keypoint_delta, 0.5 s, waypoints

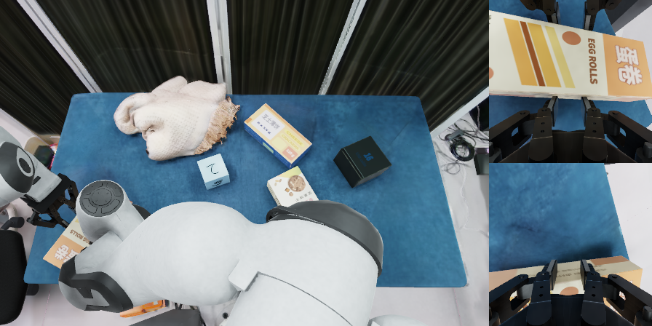R -360 807 106, -36 93 -9, -45 -26 -85, 30. L -459 798 161, 17 93 -33, -45 -22 -87, 30. Camera 874, 0 93 37, 100 0 0

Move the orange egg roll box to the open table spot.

R496489509493498500495497499 L519498493496495489499501496
